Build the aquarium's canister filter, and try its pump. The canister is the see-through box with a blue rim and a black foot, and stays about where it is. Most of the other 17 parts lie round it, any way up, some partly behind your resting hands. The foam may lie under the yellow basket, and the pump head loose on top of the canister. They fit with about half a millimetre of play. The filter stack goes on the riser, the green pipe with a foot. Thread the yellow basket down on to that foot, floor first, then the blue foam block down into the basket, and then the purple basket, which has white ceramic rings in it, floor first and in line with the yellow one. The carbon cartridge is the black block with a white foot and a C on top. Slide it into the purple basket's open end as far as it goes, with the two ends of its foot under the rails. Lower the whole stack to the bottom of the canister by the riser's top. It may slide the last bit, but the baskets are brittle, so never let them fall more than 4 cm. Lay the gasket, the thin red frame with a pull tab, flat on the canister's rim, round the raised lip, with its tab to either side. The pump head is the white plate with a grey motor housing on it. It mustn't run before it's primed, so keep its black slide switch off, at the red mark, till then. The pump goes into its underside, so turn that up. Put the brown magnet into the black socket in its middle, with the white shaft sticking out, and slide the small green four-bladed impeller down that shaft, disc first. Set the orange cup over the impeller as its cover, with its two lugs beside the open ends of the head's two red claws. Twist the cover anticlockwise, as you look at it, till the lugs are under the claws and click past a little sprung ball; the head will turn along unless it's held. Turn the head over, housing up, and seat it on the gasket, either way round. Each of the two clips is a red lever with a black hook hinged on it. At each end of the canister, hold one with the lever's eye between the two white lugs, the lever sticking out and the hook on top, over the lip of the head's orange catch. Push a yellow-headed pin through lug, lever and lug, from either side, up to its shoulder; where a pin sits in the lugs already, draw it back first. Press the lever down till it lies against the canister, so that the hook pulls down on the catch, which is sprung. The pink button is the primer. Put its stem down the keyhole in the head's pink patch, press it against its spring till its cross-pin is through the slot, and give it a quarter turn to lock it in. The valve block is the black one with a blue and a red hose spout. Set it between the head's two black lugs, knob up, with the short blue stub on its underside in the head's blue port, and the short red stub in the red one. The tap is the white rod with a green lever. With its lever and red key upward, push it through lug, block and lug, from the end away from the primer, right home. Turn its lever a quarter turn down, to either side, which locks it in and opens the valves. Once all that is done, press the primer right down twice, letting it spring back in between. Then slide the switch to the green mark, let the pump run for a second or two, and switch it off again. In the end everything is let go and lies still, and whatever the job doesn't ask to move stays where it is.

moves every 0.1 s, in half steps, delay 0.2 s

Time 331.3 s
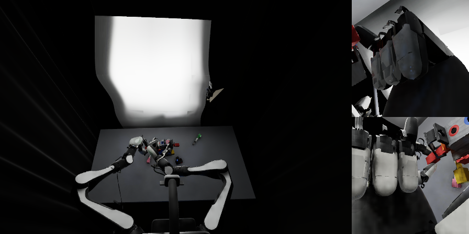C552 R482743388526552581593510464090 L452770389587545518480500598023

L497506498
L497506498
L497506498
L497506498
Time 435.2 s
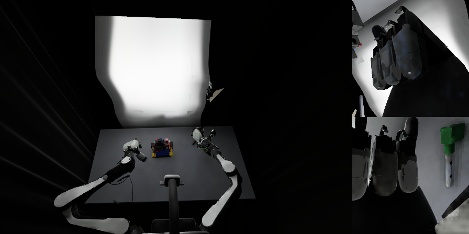C552 R566776430540573556581501442089 L450747367575559529455513589090

R482512491492500504460
R463522482486502509460
R448532476480504513460
R437534474480504517463
R443524479484502515474
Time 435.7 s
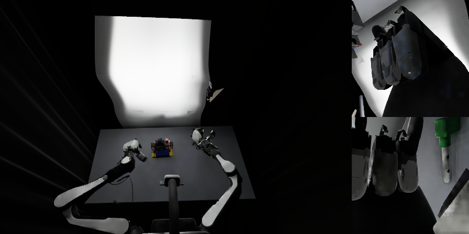C552 R563781427538579548580499439055 L450747367575559529455513589090

R454524485486502512487
R462522491488502509500
R469518494491502508500
R472514497492502507500
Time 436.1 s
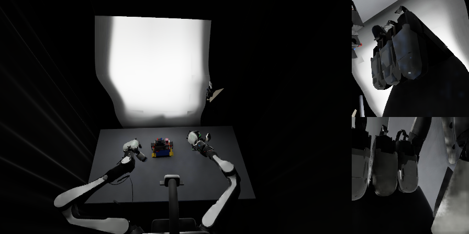C552 R555787423532587539579499438029 L450747367575559529455513589090

R483510502
R492508507
R498508509
R501512506
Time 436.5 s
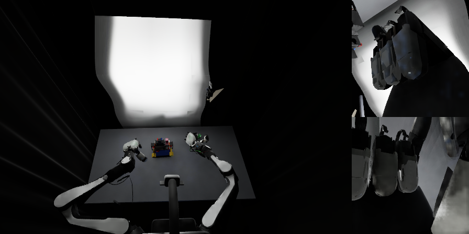C552 R552791422529589534578498437029 L450747367575559529455513589090

R502514504
R502518501
R500512500
R498506499500498500472
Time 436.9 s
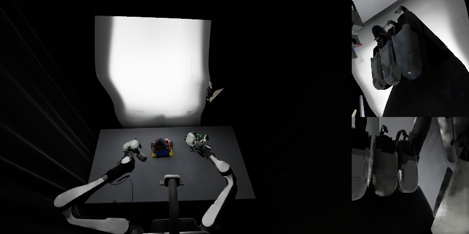C552 R552793423529589534578499437029 L450747367575559529455513589090

R499502502500498500472
R500500503500500500483
R502500501501500498494
R500500500501500498494
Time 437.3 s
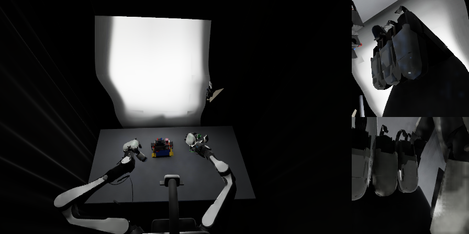C552 R552794423529589535578499438010 L450747367575559529455513589090

R500500500500500500494
hold
hold
hold
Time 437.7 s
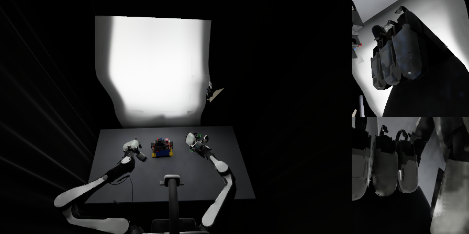C552 R552794423529589535578499438010 L450747367575559529455513589090

hold
R499470502 L506490512506504495460
R500440503499500502494 L511478526513508492460
R498444506 L506482522512506494464
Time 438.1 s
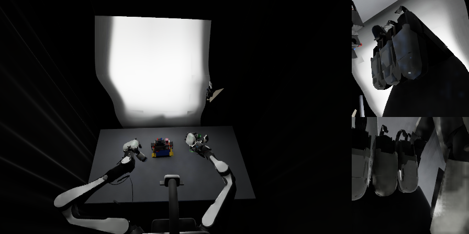C552 R552794422530589534578498438010 L451747368576558529457513589083

R499428514502500507494 L502480527513506492482
R500422510500500507494 L509476534516510489492
R499412512501500508494 L509472537517512490500
R499406512501500508494 L512472537517512490500
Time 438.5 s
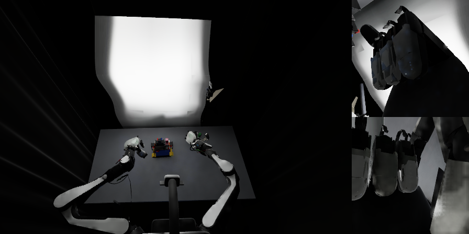C552 R551785422527591531578498438010 L454742373582549529463507593047

R503406510500502510494 L517468538520514487500
R504416511502500507494 L513474532517512490500
R504416511502500507494 L513474532519514492500
R501412508500500510494 L518470539518516489500
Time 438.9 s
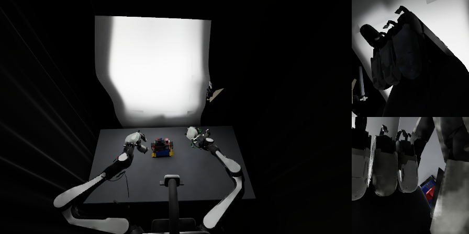C552 R551772422522593529579501438010 L456737379587540528470499595047

R496422509503498510494 L513476532516514492500
R498418509503498510494 L507490518508508499500
R498416506500500510494 L500500503
R496416509501498508494
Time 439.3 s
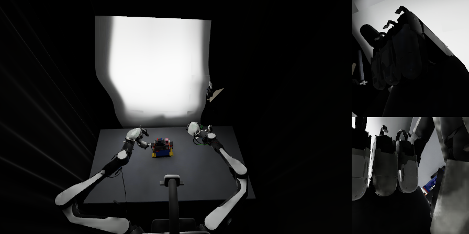C552 R551760423518595527578503438010 L459732385592530524477491597047

R500414510500500510494
R502412507497500510494
R504412508500500510494
R501412506498502513494
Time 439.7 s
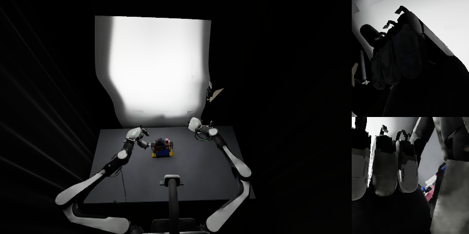C552 R550747422512597523578505438010 L459732385592531524479490597047

R493412500494502518494
R490432503498500513494
R481444498494502518494
R468454489486502525494
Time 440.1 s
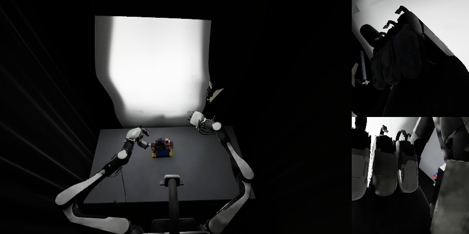C552 R550733422505598519576509436010 L459732385592531524479490597047

R454456485484500531494
R446464485485500534494
R446476482482500534494
R445482481482500534494
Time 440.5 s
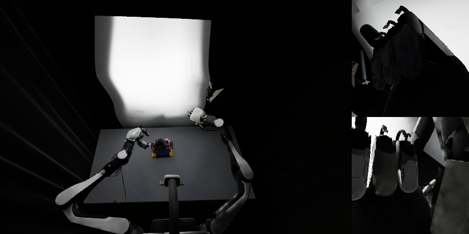C552 R545727420489599509573514433010 L459732385592531524479490597047

R446482482482502534494
R446484482482502534494
R446486482482500534494
R446490479480500533494
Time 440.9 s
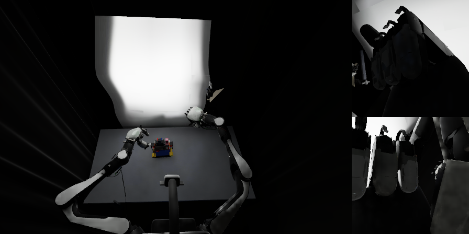C552 R534723415465594496568522430010 L459732385592531524479490597047

R446492479479502531494
R446492479479502531494
R446492479481502531494
R446492479480500533494
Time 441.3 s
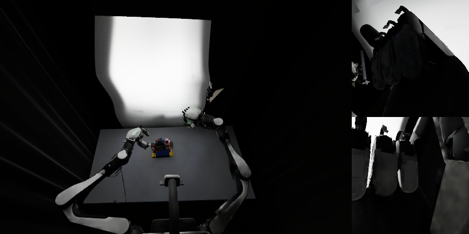C552 R524720411444581484561528426010 L459732385592531524479490597047

R447492477480500533494
R449494479479502531494
R445496476479502531494
R445496476479500531494
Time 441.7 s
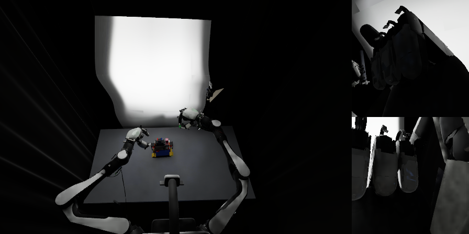C552 R514718408427563475554531422010 L459732385592531524479490597047

R444496475479500531494
R444496475479500531494
R443496472479500531494
R443496472477500533494
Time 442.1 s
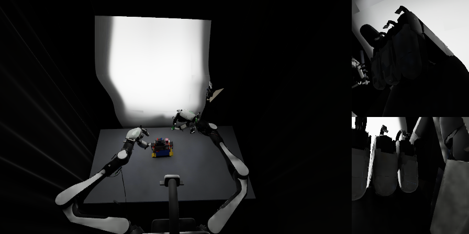C552 R504715404414541469545532417010 L459732385592531524479490597047

R442494471477498533494
R442496471477498533494
R440496470477498533494
R439496468477498533494
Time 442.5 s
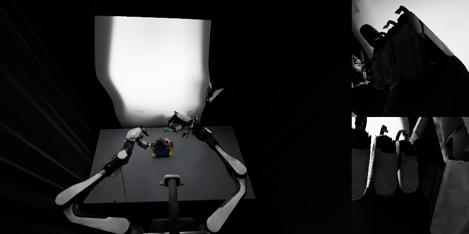C552 R493713399407512466536529411010 L459732385592531524479490597047

R440496470479496531494
R446496472480496530494
R460498477486498522494
R467500480486498522494
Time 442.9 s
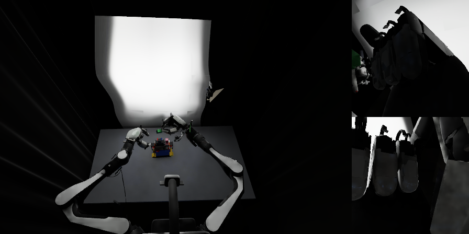C552 R483712395407487466530523408010 L459732385592531524479490597047

R472500484486498522494
R474502488487500520494
R480502490492500511494
R486506492488500519494
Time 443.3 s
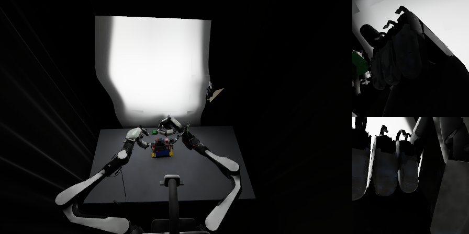C552 R479712393409473468527519406010 L459732385592531524479490597047

R491510496484502528494
R492514497487500520494
R492518497490500517494
R497512500489502522494
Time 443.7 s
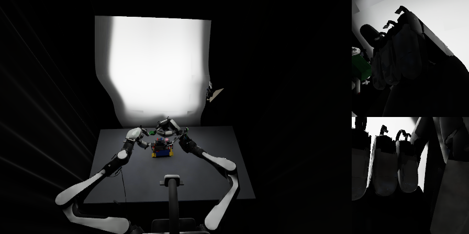C552 R477713392413459472524515404010 L459732385592531524479490597047

R500514500489502522494
R497512498492500511494
R495506496
hold
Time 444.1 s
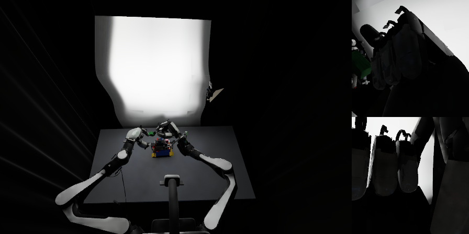C552 R477715392419446476522510403010 L459732385592531524479490597047

hold
hold
L498486503500500500491
L494472505498500499491
L494450508498500496493
